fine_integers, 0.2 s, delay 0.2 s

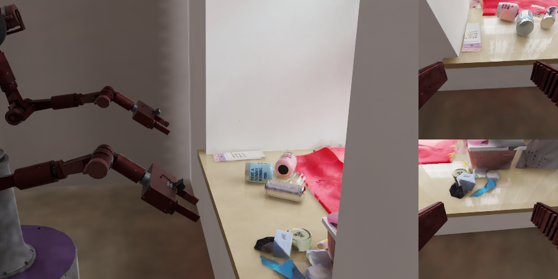R 710 -427 229, 81 -4 -58, -4 -100 0, 92. L 644 411 191, 82 1 -57, 0 -100 -1, 92. Base. Camera 630 -1698 902, 9 93 -34, 100 -10 0
71012,-42737,22870,27716,-588,14277,9200,64395,41149,19128,-27748,57,-14438,9200,0,0,0

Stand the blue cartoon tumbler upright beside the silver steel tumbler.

71011,-42743,22874,27715,-577,14277,9200,64378,41158,19030,-27757,58,-14413,9200,1832,632,-179
